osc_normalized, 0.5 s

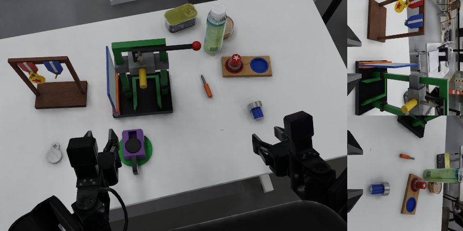R 376 -236 117, 75 13 -65, 17 -98 0, 52. L 418 154 167, 89 -6 -45, -6 -100 1, 40. Camera 136 32 900, 39 -6 -92, -16 -99 0

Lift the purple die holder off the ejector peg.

[0.000, 0.000, 0.000, 0.000, 0.000, 0.000, 0.02, -0.190, -0.232, -0.313, 0.017, 0.146, 0.020, 0.25]
